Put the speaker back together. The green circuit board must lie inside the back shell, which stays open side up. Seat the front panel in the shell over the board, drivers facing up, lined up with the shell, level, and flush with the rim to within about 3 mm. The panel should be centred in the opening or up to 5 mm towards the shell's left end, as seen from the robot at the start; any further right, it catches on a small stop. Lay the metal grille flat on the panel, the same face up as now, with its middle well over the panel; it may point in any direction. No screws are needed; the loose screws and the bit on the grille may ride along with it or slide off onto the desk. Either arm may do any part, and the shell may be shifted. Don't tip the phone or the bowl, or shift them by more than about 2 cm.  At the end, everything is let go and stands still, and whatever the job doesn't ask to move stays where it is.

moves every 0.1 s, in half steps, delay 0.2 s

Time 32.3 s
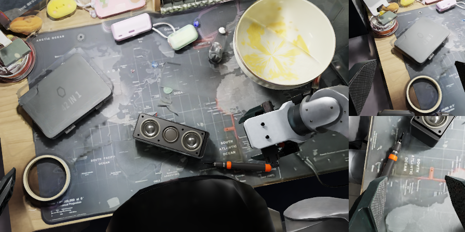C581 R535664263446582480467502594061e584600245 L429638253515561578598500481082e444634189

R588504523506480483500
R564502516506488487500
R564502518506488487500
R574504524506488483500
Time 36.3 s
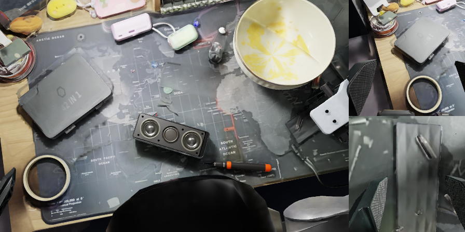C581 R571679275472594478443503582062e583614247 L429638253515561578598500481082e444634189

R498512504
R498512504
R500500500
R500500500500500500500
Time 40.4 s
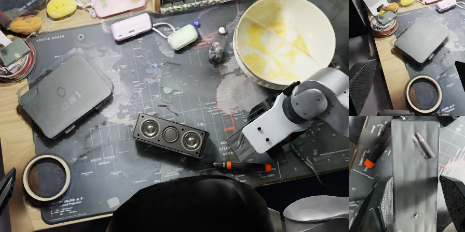C581 R537665266469593478442500582049e584606248 L429638253515561578598500481082e444634189

R439504490
R442506493e454558546
R434506495
R438504498
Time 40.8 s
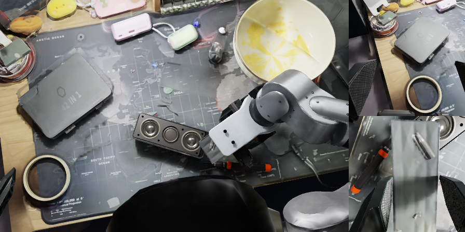C581 R525665265470593478442501582049e578617256 L429638253515561578598500481082e444634189

R440506498
R434506497
R437506500
R439506500
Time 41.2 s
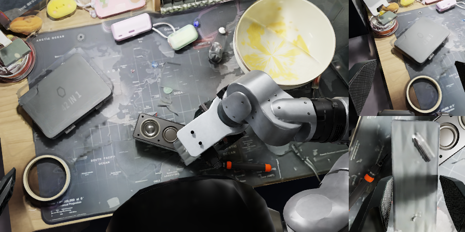C581 R513665265471593477442502581049e567624264 L429638253515561578598500481082e444634189

R431504503
R435502504
R457516505
R469524504
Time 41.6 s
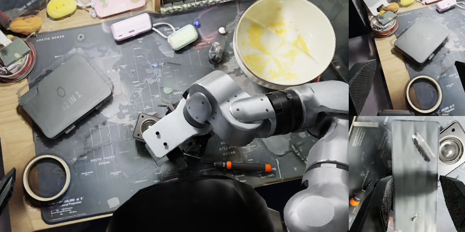C581 R500666265472593476442503581049e555627270 L429638253515561578598500481082e444634189

R477524505e482504502
R485520504
R492510499
R490502497
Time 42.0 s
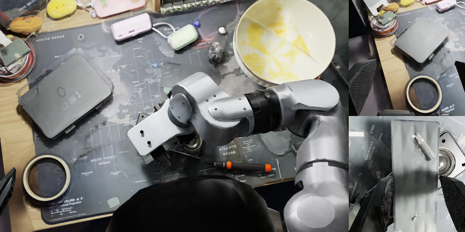C581 R496670265473593477443504582049e549629271 L429638253515561578598500481082e444634189

R492498497504496502518
R492498497504496502518
R492498497504498502512
R492496497
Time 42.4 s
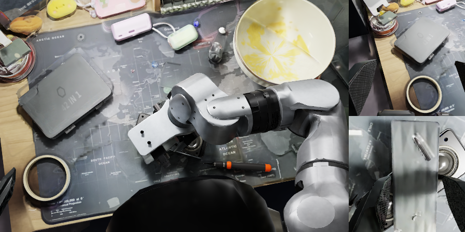C581 R496671266473594477443504582060e549629271 L429638253515561578598500481082e444634189

R492496499
R494498499
hold
R500468502
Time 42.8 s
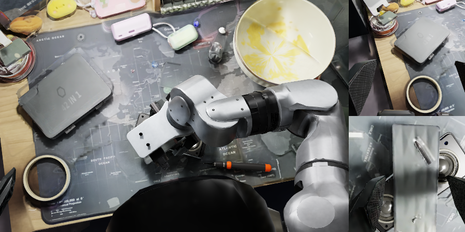C581 R496671265473594478443503582066e549629271 L429638253515561578598500481082e444634189

R500438500
R511422506498500500507
R523424511496500499507
R528424516496502499507
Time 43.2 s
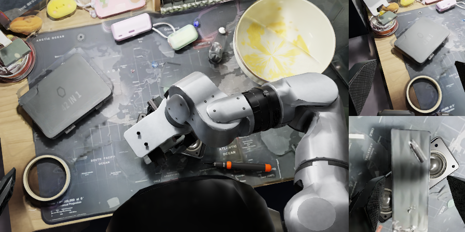C581 R495664266472594480442500581068e548625273 L429638253515561578598500481082e444634189

R526422514
R515450506
R506478501e512476504
R500494498e506486501
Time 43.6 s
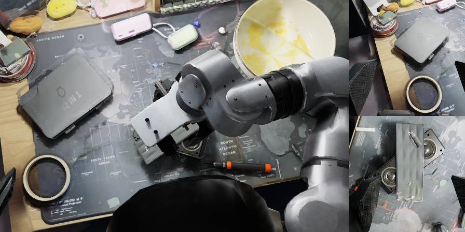C581 R500651269473594480442501582076e551617276 L429638253515561578598500481082e444634189

hold
hold
hold
hold
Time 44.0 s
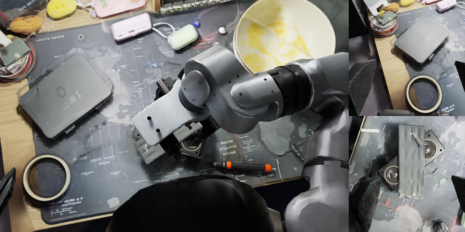C581 R500650268473594478442502581076e552614276 L429638253515561578598500481082e444634189

hold
hold
hold
hold
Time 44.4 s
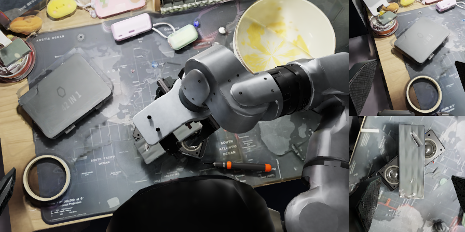C581 R500650269473594478442503582076e552614276 L429638253515561578598500481082e444634189

hold
hold
hold
hold
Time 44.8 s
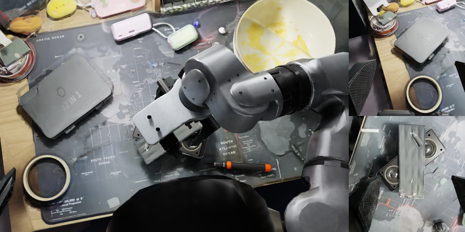C581 R500650269473594478443503582076e552614276 L429638253515561578598500481082e444634189

hold
hold
hold
hold
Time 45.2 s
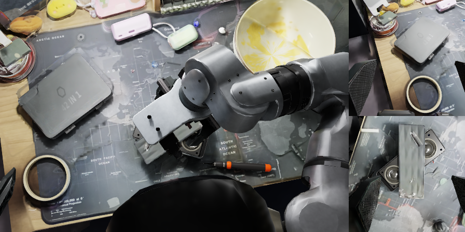C581 R500650269473594478443503582076e552614276 L429638253515561578598500481082e444634189

done
